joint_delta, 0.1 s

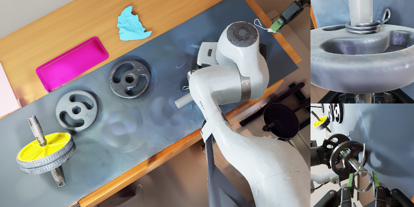R joints -51 59 28 -70 21 89 -40, 602 -481 118, -7 84 -54, 7 -53 -84, 38. L joints 111 -66 -135 -63 -50 115 -113, 557 -243 66, 0 -8 -100, 100 -1 0, 28. Camera 390 119 1005, 22 -14 -97, -53 -85 0

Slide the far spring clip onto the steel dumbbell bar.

R479562495555554428594462 L497502502493499507499472
